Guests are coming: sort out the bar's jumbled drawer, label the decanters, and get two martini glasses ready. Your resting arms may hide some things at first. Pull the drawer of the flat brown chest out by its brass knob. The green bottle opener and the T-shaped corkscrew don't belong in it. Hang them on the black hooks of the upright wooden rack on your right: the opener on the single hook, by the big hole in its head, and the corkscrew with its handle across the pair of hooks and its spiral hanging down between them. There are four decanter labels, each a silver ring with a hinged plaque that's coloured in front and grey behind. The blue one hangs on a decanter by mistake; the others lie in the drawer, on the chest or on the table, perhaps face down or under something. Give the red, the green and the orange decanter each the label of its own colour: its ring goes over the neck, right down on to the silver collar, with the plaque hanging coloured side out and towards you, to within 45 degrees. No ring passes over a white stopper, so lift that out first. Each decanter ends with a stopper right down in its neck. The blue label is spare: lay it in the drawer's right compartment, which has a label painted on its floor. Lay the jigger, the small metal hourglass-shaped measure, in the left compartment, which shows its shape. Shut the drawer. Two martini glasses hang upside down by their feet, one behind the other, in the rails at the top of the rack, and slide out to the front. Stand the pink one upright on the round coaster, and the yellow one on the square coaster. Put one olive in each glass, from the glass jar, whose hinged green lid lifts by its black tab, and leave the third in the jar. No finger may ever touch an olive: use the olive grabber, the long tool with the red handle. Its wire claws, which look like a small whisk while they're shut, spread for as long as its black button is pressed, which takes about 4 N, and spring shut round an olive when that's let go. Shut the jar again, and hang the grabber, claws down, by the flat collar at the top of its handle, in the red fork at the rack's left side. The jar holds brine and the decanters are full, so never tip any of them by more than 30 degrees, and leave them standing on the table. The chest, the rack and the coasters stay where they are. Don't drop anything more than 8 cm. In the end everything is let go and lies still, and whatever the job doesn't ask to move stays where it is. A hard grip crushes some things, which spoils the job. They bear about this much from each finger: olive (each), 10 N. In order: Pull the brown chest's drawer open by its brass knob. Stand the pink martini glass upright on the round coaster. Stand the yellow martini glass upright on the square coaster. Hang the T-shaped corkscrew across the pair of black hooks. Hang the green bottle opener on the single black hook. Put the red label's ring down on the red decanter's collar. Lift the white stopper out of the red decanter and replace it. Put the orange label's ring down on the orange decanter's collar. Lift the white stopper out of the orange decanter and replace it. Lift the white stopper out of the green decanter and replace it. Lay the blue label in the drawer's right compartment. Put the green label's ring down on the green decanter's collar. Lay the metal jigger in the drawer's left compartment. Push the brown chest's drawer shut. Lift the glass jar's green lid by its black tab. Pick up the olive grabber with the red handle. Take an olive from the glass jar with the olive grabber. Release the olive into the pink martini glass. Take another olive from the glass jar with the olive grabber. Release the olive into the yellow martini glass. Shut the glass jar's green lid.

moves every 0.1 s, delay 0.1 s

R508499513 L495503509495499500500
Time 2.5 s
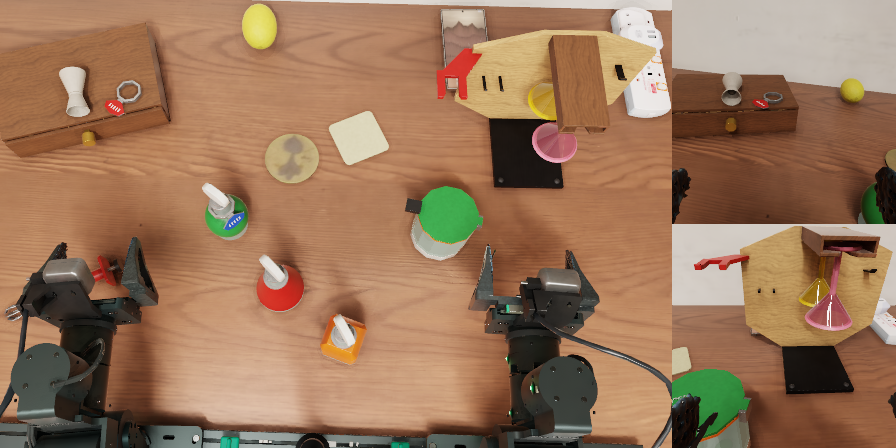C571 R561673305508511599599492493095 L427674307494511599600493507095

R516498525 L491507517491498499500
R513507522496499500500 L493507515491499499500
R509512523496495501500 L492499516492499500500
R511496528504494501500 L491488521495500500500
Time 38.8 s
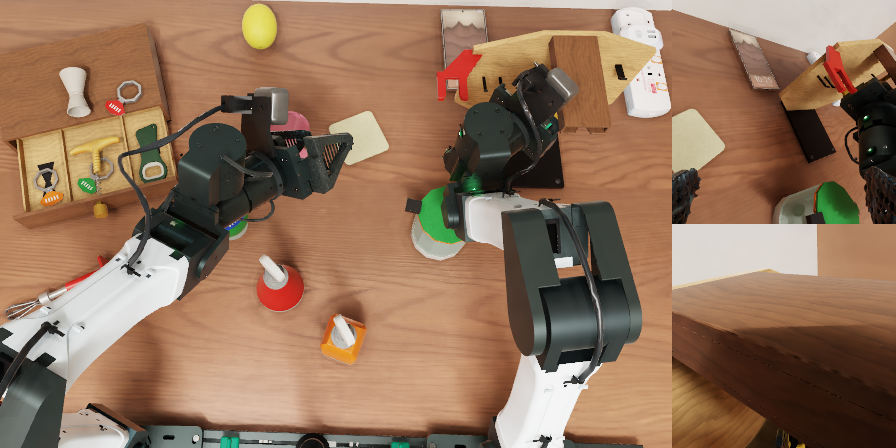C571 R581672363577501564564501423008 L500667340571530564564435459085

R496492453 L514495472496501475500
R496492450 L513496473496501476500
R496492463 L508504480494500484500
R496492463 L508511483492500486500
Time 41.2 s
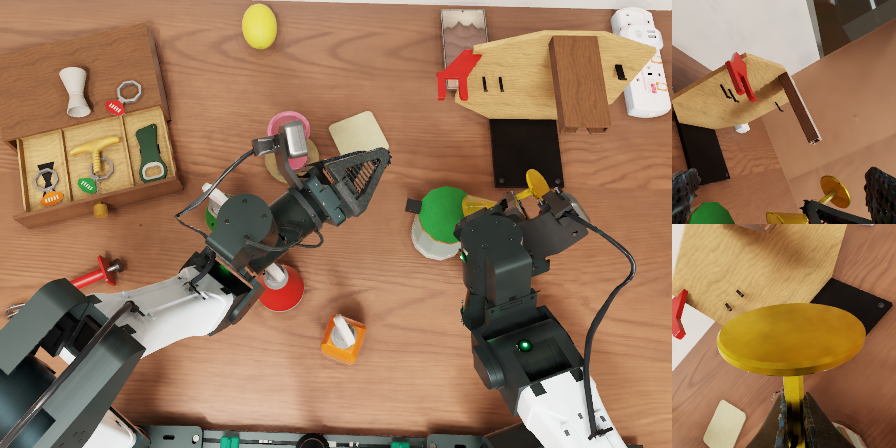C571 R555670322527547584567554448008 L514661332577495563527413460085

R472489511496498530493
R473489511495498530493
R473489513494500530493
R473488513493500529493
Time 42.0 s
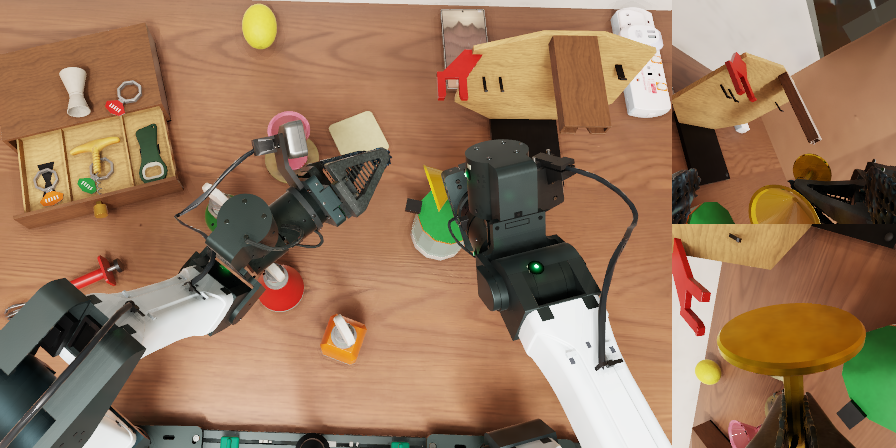C571 R541669329497570571532568434008 L514661332577495563527413460085

R474488516490504525493
R477488515491504523493
R481489513493504519493
R484490511495503516493
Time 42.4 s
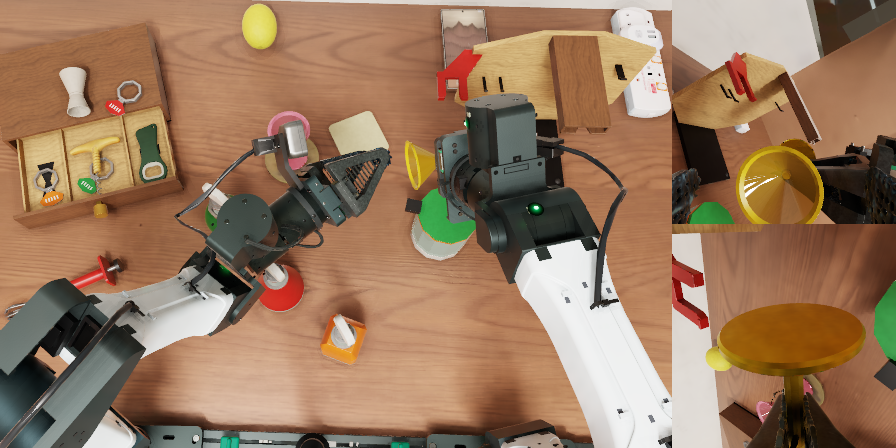C571 R535669335484577562513564424008 L514661332577495563527413460085

R486490509496502513493
R488491507496502510493
R489491507497502509493
R490491507498502509493
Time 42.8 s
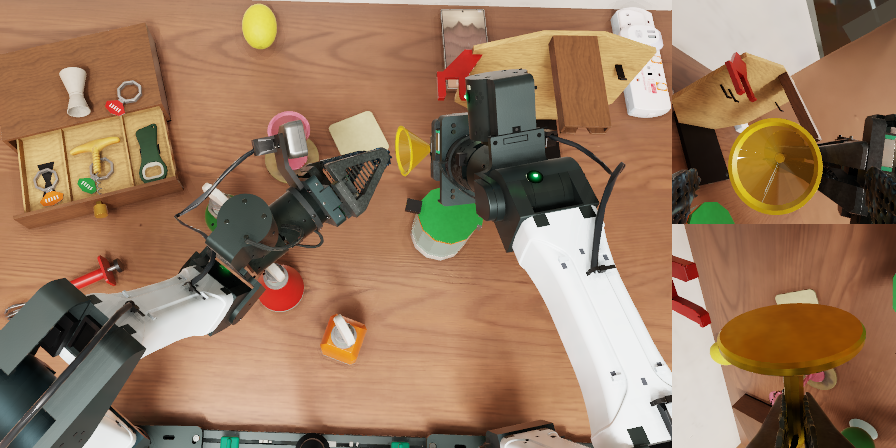C571 R533668337478579557505559420008 L514661332577495563527413460085

R491491507498502508493
R492491506498501507493
R494491504499501505493
R496492502501500504493
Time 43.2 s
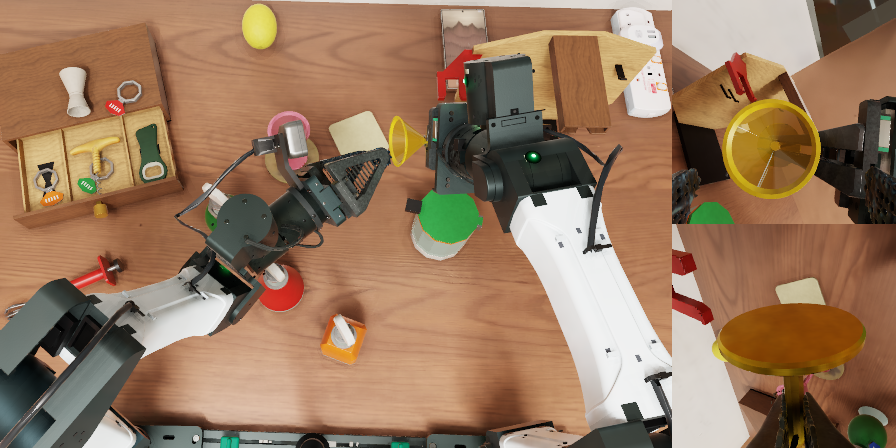C571 R531668340474580554499556417008 L514661332577495563527413460085

R497492501502500503493
R497492501
R497493501
R497493501
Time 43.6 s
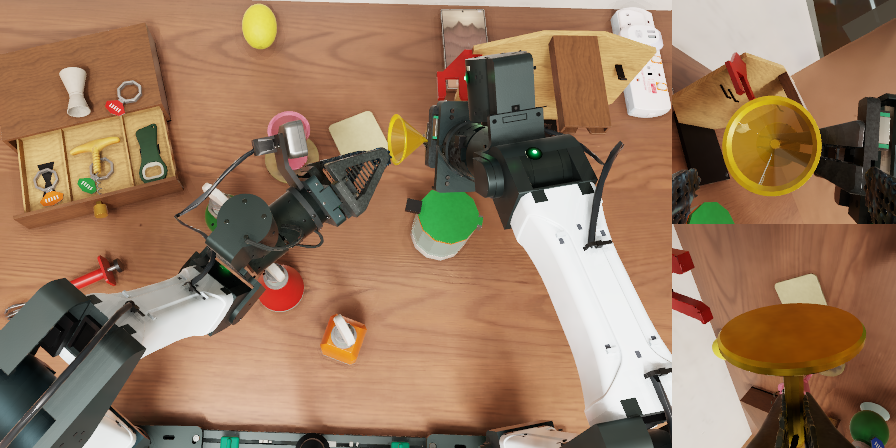C571 R530668340473580553498555416008 L514661332577495563527413460085

R498493501
R499493501
R499494500
R499494500
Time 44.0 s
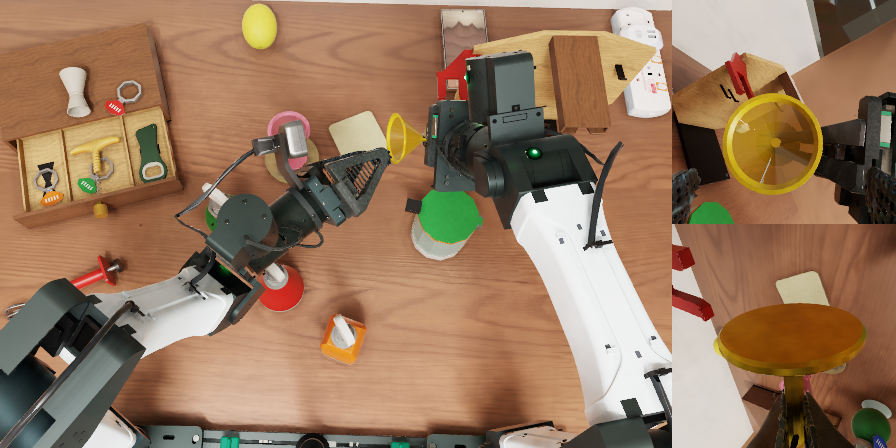C571 R530668340472580554497555417008 L514661332577495563527413460085

R499495500
R499496500
R499497500
hold
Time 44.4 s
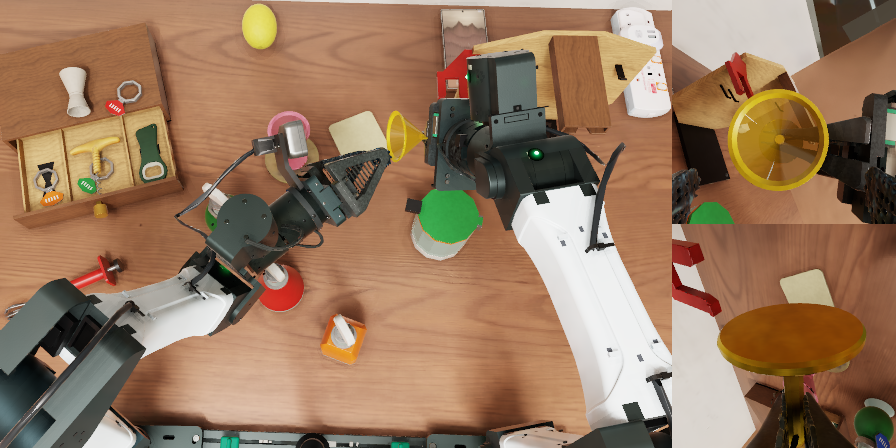C571 R530666340472579555497556417008 L514661332577495563527413460085

hold
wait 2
L504500504
L509500509
L513499512501499500500
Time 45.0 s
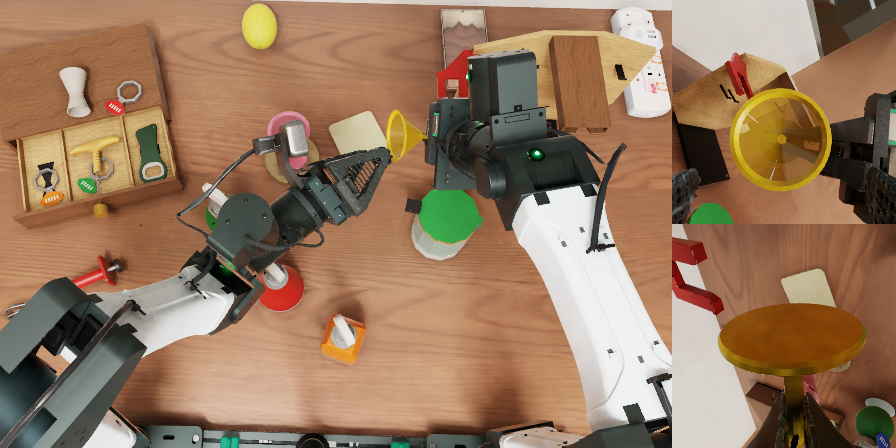C571 R530666340472579555497556418008 L514661332578495563527413460085

L513499512
L511500512
L507500511
L505501509
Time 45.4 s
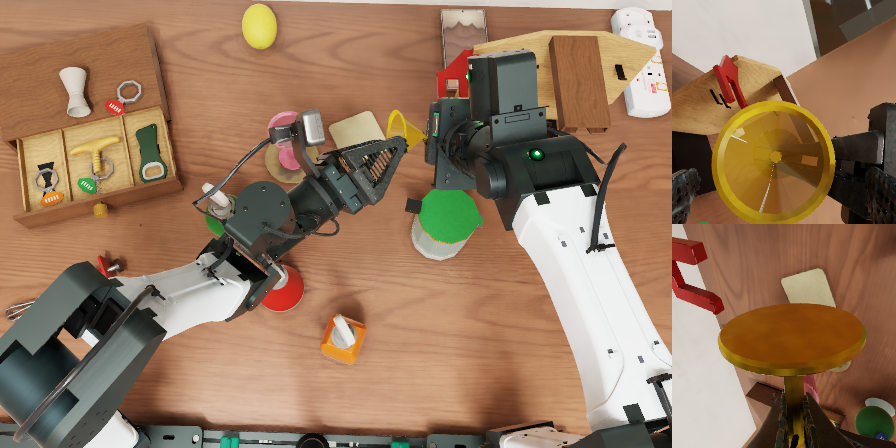C571 R530666340472579555497556418008 L519660335578494562526413458085

L505501508
L505501508
L505502508
L505502508
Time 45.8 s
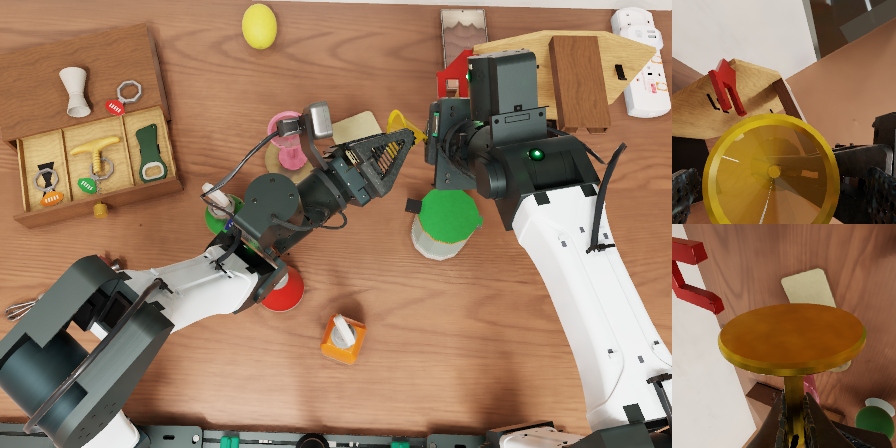C571 R530666340472579555497556418008 L521659337578494562526413458085

L503503506
L501503504
L500503503
L500502503
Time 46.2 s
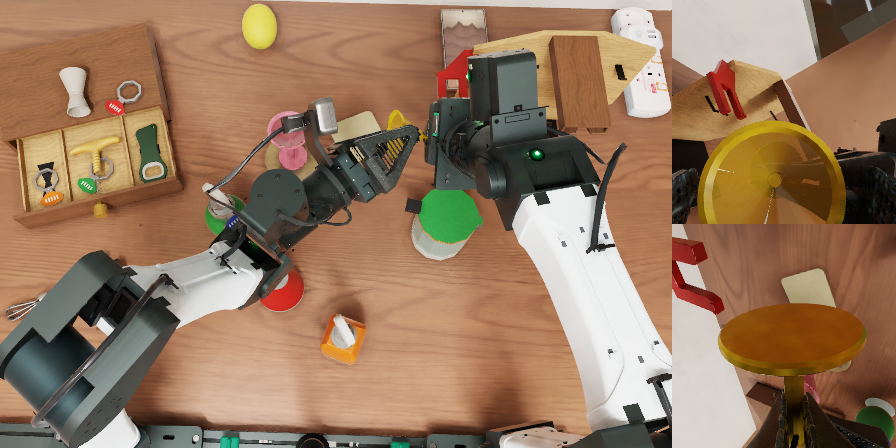C571 R530666340472579555497556418008 L522659338578494562526413459085

L500502503
L499502502
L499501501
hold
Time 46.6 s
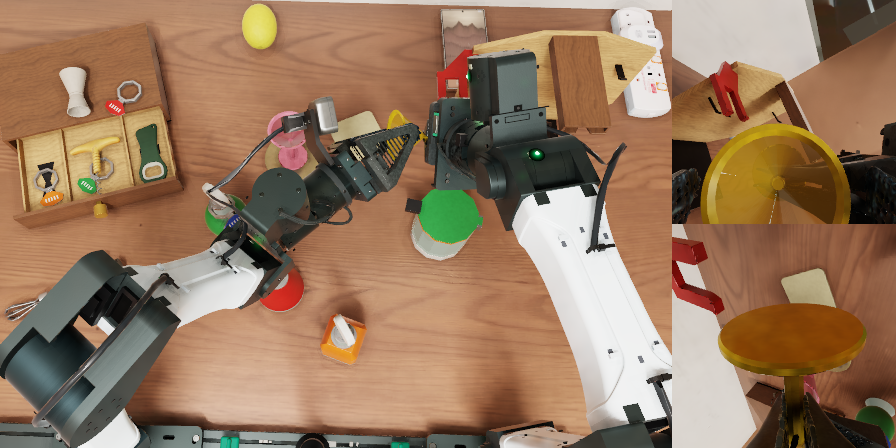C571 R530666340472579555497556418008 L522660339577494563527413459085

L500501500500500500460
L500500500500500500460
L500500500500500500460
L500500500500500500460
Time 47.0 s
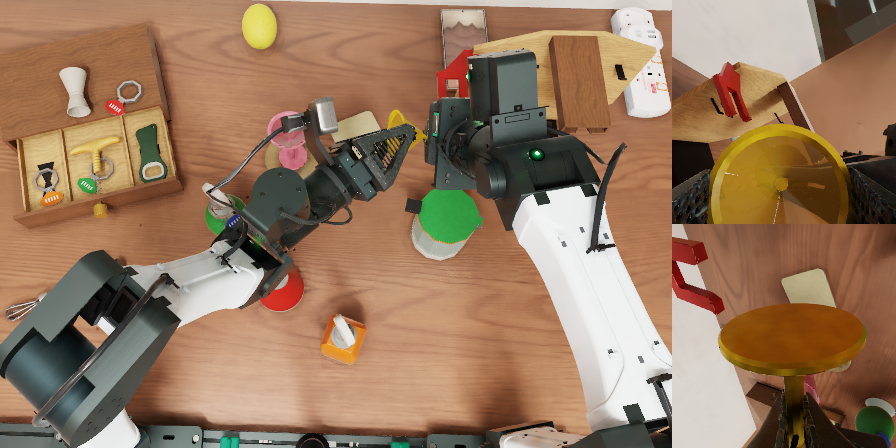C571 R530666340472579555497556418008 L522660339577495564528413459064

L500500500500500500460
L500500500500500500460
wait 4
R501501499500500500523
R501501500500500500523
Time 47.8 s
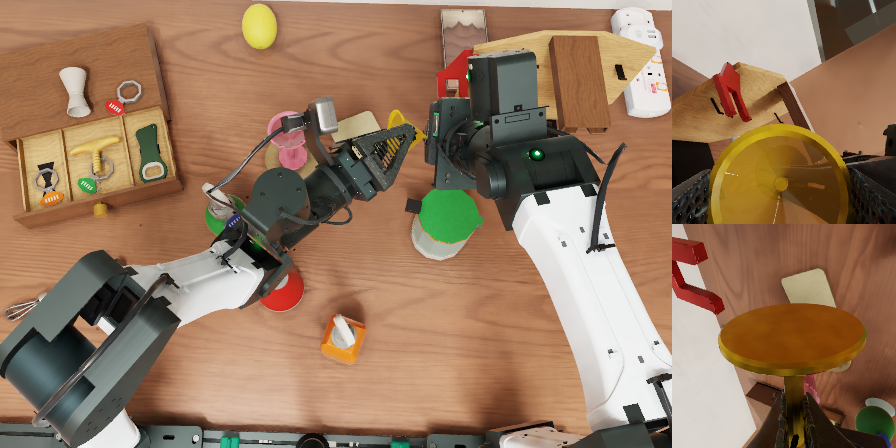C571 R530666340472579555497557418010 L522660339577495564528413459064

R500501499500500500516
R500502500
R500503500
R500503500
R503495495
R505488489
R508477483 L493502497500500505490
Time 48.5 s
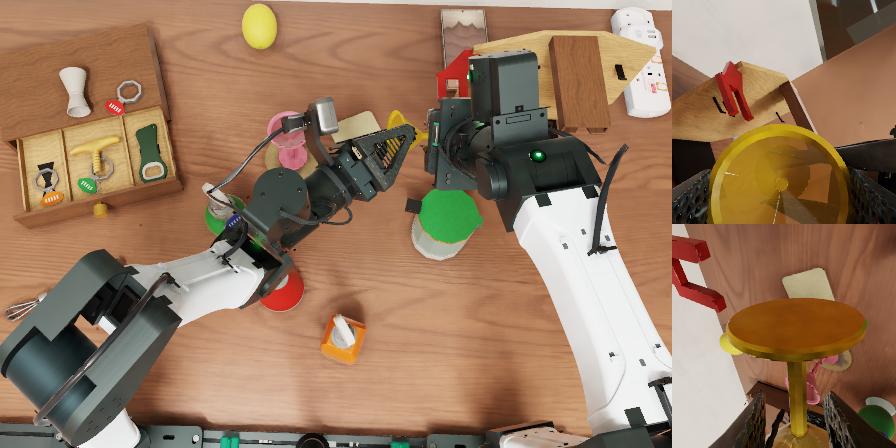C571 R530665339472579555497556417029 L522660339577495564528413460064

R510467481 L486506495499501511490
R510470486 L479506493500501516490
R507479491 L474498490502502518490
R504492496 L472498493503502520490
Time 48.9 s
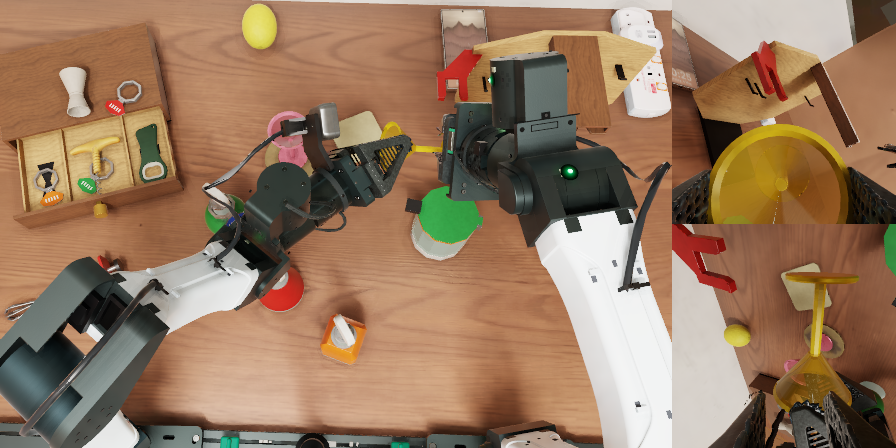C571 R532656334472578556496557418029 L520667338577511563541416465064

R502500498 L474501495503502522490
R502501499 L477504499503503522490
R502501499 L480499505504503522490
R502501499 L484490512506503520490
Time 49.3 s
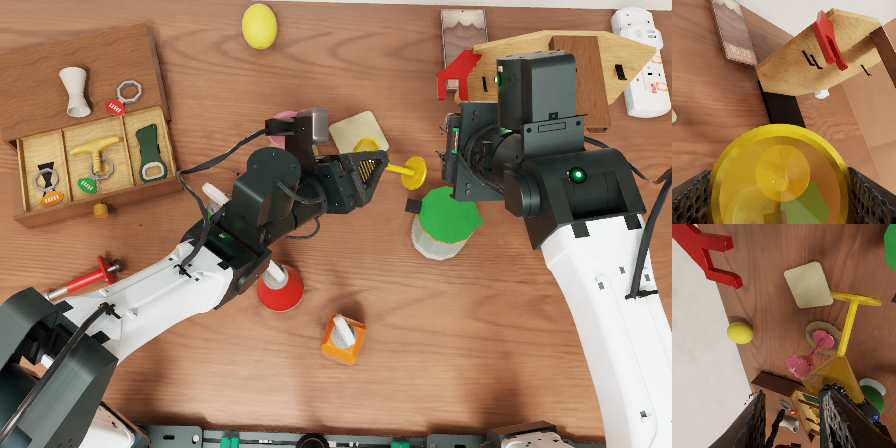C571 R533655333472578556496557418029 L513675337571536560562428469064

R502501499 L487485515507503520490
L489485519507502520490
L489489523506502521490
L491496529505501522490
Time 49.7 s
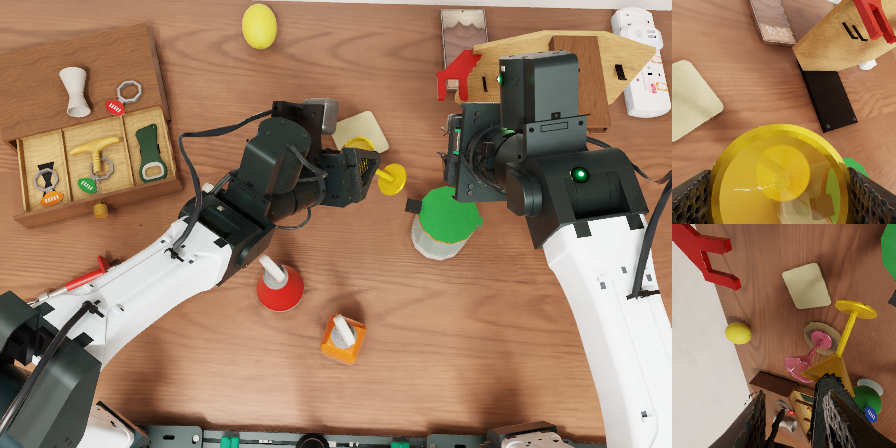C571 R533655333472578555497557418029 L510677339563553556576445466064

L491507532503500523490
L493512534502500524490
L495512536502500524490
L498508540502500524490
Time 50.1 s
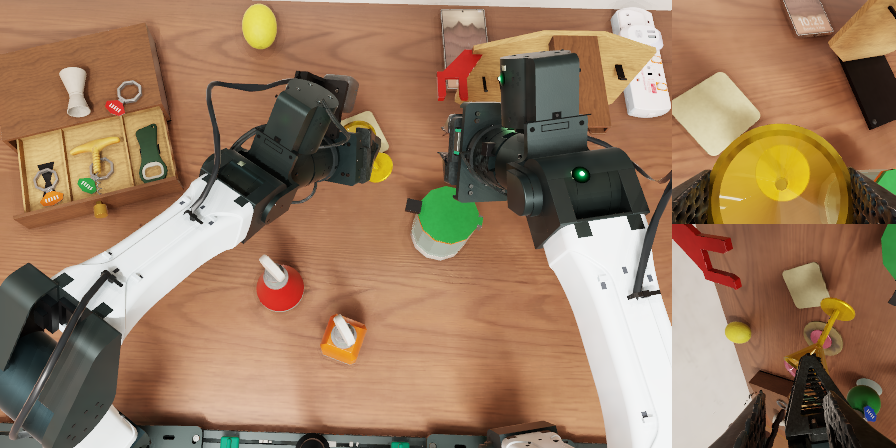C571 R533655333472578555497557418029 L510680346549568554587465465064

L499508542502500524490
L500508542502500523490
L501508538503500520490
L501507532503500516490
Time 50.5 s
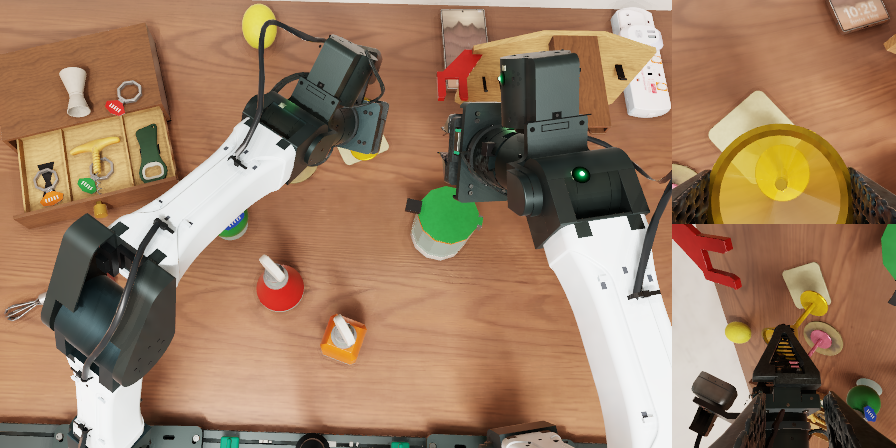C571 R533655333472578555497557418029 L511684359531580552592488464064

L500503520503500510490
L500506513502499507490
L500509509501499505490
L501512509501499504490
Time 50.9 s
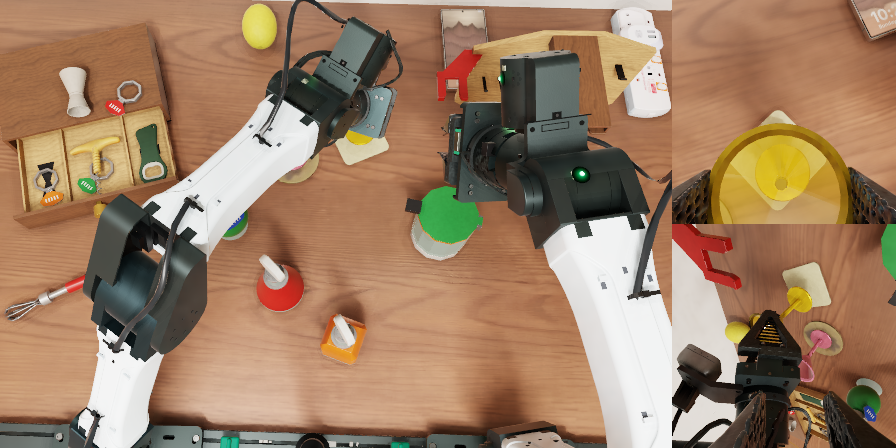C571 R533655333472578555497557418029 L512686365523582553593498463064

L500512505500499503490
L499510504
L500508503
L500509503
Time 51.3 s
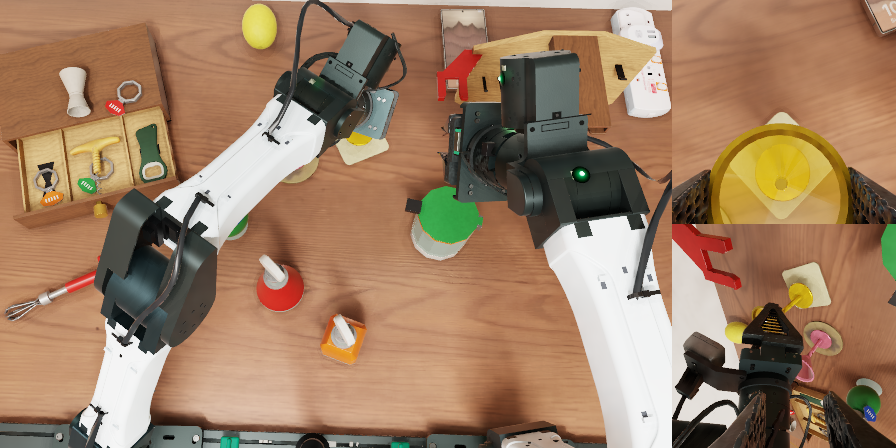C571 R533655333472578555497557418029 L512689366520582553593501463064

L499512502
L498517500
L497518498498500502490
L496519497497499503490
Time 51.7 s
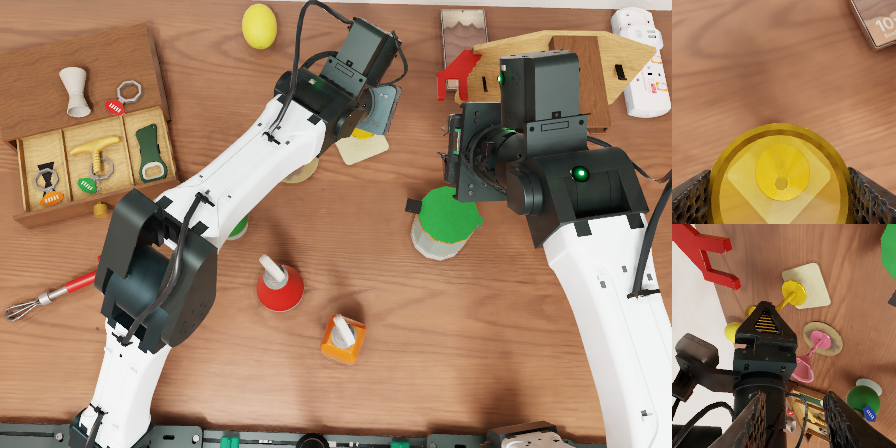C571 R533655333472578555497557418029 L513688368522580556593500463064

L496519496497499503490
L496518496497499503490
L496516496497499503490
L496516496497499503490
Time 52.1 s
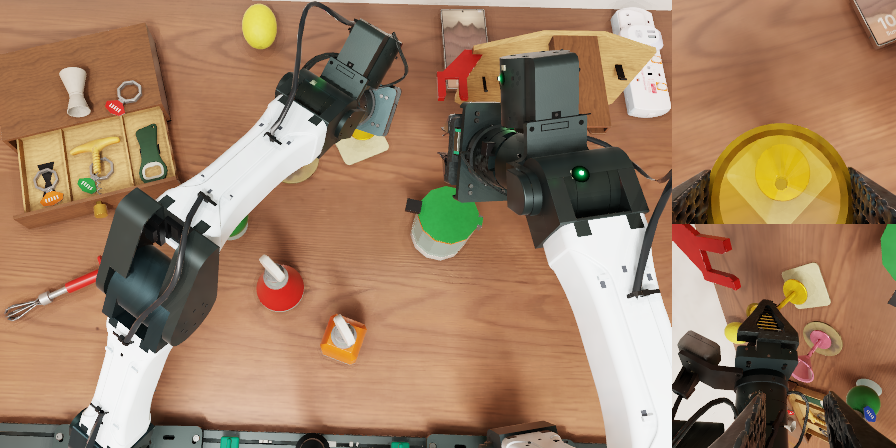C571 R533655333472578555497557418029 L513689368522580555593500463064

L496514497497499502490
L497511497
L498505498
hold
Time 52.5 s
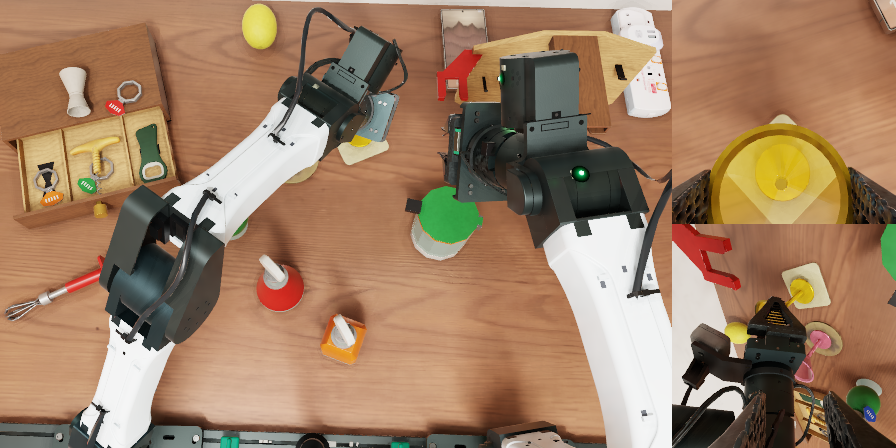C571 R533655333472578555497557418029 L512693367520582554593502464064

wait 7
L500500500
L500502501
L500504501
L500506501
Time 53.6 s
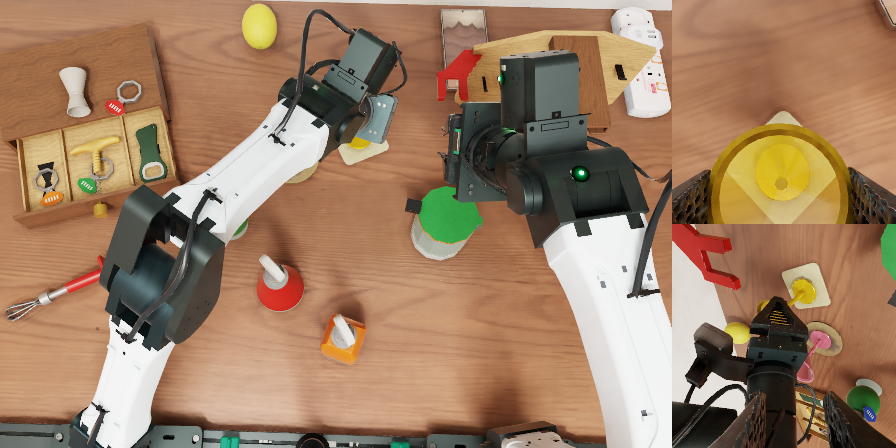C571 R533655333472578555497557418029 L512694366519583553593502464064

L500505501
L500505501
L501502502
L500501502
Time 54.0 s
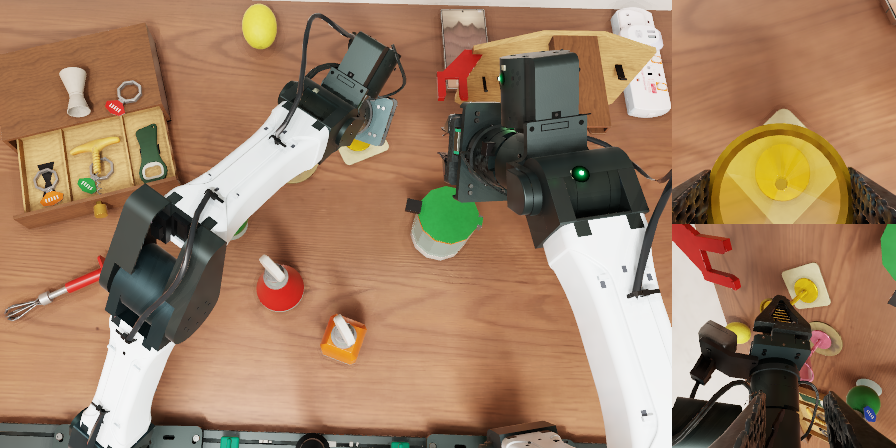C571 R533655333472578555497557418029 L512695366519583553593502464064

L501501502501500500523
L501501502501500500523
L500502501501500500519
L500502500
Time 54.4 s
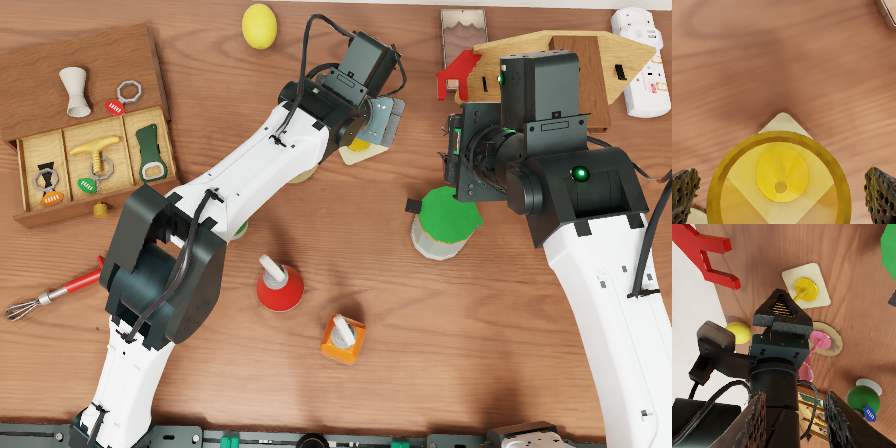C571 R533655333472578555497557418029 L512695367520582554593502464085

L499502499
hold
L499490497
L498479494
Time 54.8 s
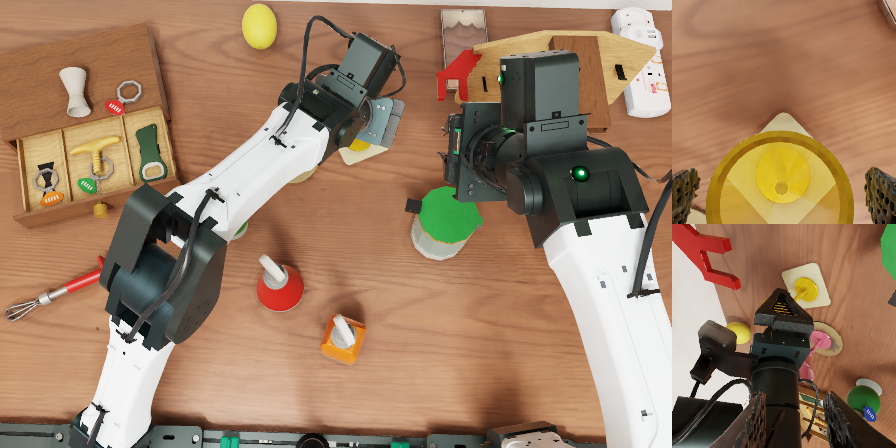C571 R533655333472578555497557418029 L512695367519582554593502464085

L492466493500499500500
L489450494502498498500
L479445498505496495500
L469443503508493493500
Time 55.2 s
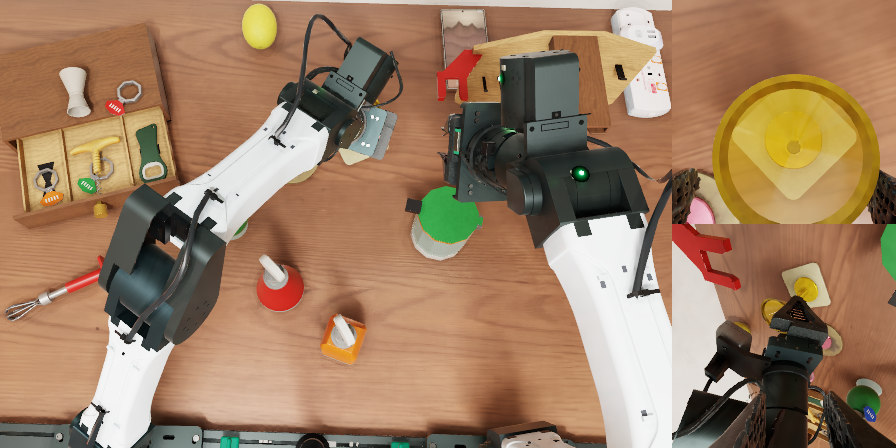C571 R533655333472578555497557418029 L508697362514587547593504464085

L463453502507492493500
L454470501505491495500
L453483498502491496500
L453485496501492496500
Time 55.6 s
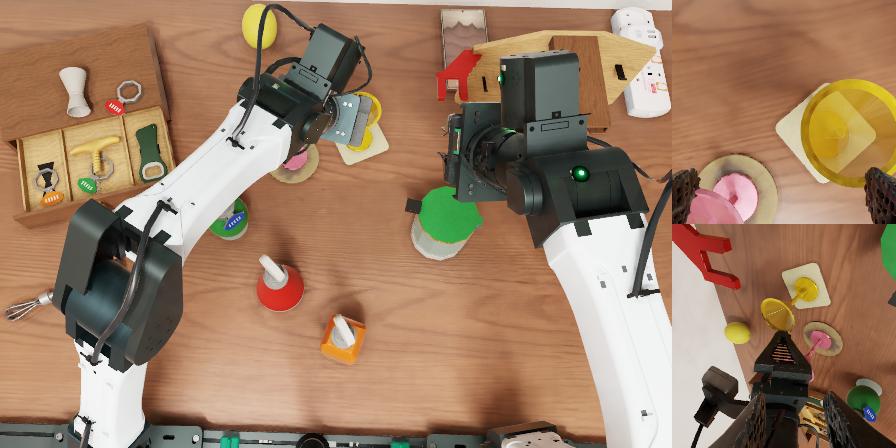C571 R533655333472578555497557418029 L497689362513585552596503471085

L469480499503494496500
L470477499504495495500
L467477498504494495500
L459480495503493496500
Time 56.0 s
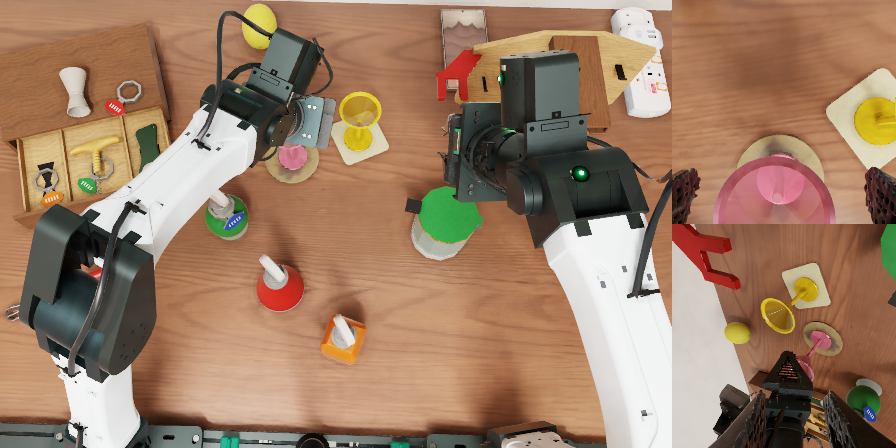C571 R533655333472578555497557418029 L485690361509585551598503479085

L468479499504495496500
L468480499504495496500
L467481497504495496500
L459482495503494496500
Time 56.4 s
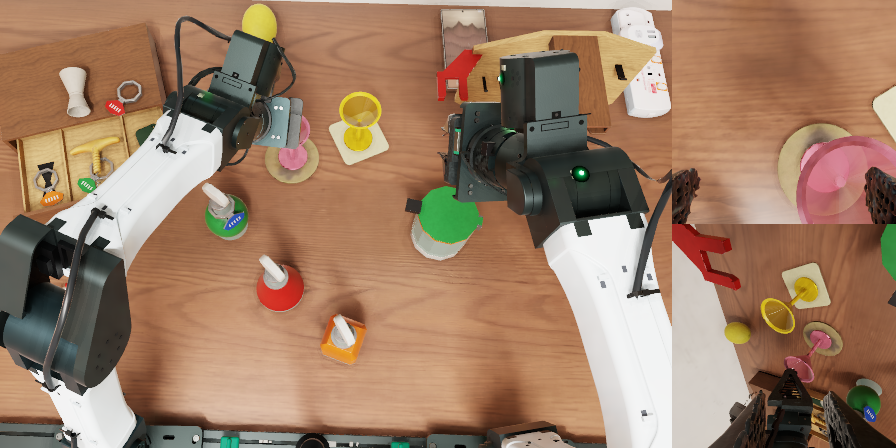C571 R533655333472578555497557418029 L474691360505586551599502487085

L469481498504496496500
L470480499504496496460
L468482497504496497460
L460484496503495497466
